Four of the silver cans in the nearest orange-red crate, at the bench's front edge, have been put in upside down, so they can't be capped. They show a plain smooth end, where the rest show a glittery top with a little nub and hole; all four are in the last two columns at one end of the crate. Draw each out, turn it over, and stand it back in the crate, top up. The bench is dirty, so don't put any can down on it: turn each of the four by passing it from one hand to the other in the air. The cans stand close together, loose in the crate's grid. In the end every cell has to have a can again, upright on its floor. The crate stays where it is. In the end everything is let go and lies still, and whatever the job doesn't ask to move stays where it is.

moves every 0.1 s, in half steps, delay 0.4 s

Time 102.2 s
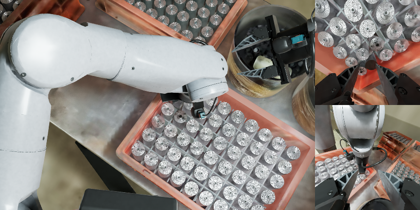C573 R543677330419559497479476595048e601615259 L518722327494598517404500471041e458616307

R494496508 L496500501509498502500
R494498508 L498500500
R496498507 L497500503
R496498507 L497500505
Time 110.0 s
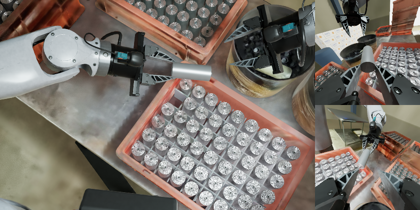C573 R539675334419559497479476595048e597612264 L512688330594534502495520402033e390640288

L480486501483486473490
L485492499491492486490
L496498499
L501496498
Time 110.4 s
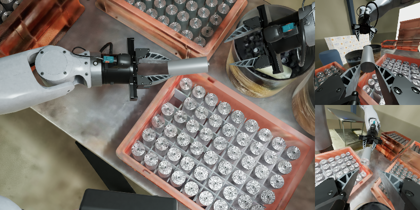C573 R539675334419559497479476595048e597612264 L510686330598514511510507401033e387645284

L502496500
L501496498
L500496500
L502496500
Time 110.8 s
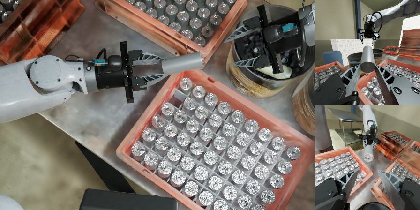C573 R539675334419559497479476595048e597612264 L508686330599506515515500401033e385646282

L502496500
L500496498
L500496500
L502496500
L502496500
L500496500
L500496500
L500496500
L501496498
L501496498
L502496500
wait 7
R498502500
R494502499
R487504497
R478506495
R474508494
R474508494
R478506493
R480506494
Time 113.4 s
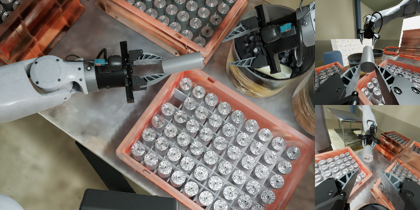C573 R537675335419559498479475595048e597612264 L508685330599506515515500401033e385646282

R482506494
R482506494
R485506495
R491504496
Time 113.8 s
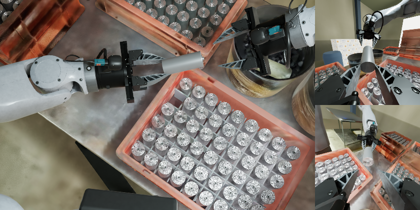C573 R532676334419559498479475595048e597611265 L508685330599506515515500401033e385646282

R491504496
R489504496
R488504494
R489504496
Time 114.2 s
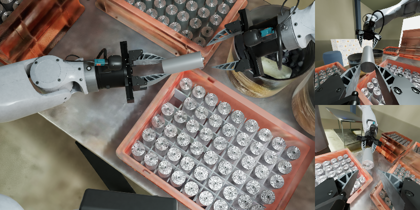C573 R529677334419559498479475595048e596611265 L508685330599506515515500401033e385646282

R491504496
R491504496
R491504496
R491504496
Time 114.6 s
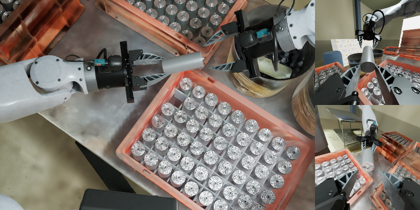C573 R527677333419559498479475595048e596611266 L508685330599506515515500401033e385646282

R493504496
R493502496
R491502496
R491504496
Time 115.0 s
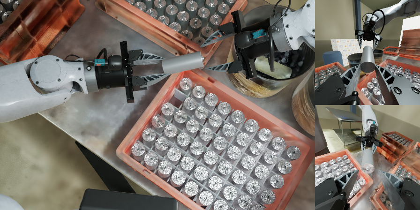C573 R526678333419559498479475595048e596610266 L508685330599506515515500401033e385646282

R491504498
R493502497
R491504496
R491504496
